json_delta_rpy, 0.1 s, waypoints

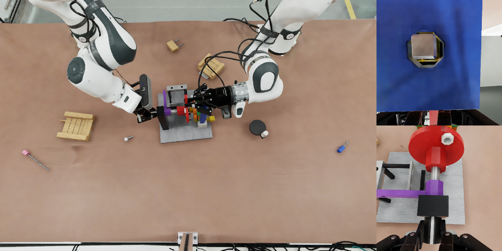R 493 -133 177, -5 41 -91, 99 14 1, 27. L 479 13 240, 14 -99 -7, 99 14 2, 17. Camera 827 30 932, -34 -2 -94, 0 100 -2

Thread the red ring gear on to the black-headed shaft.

{"right": {"position": {"x": 0.7, "y": 3.3, "z": 0.5}, "rotation": {"roll": -0.1, "pitch": -0.3, "yaw": -0.2}, "grip": 0.00}, "left": {"position": {"x": -0.7, "y": 1.2, "z": -0.1}, "rotation": {"roll": 0.6, "pitch": 0.5, "yaw": -0.5}, "grip": 0.00}}
